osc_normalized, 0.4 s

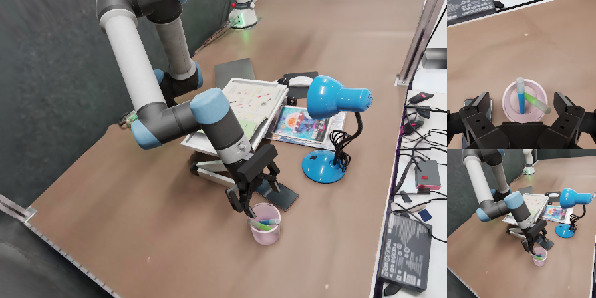R 638 -325 178, 40 -12 -91, -30 -95 0, 85. Camera 796 -599 729, -45 52 -72, 86 47 -20

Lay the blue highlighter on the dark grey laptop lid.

[0.140, -0.035, -0.306, -0.001, 0.001, 0.103, -0.99]
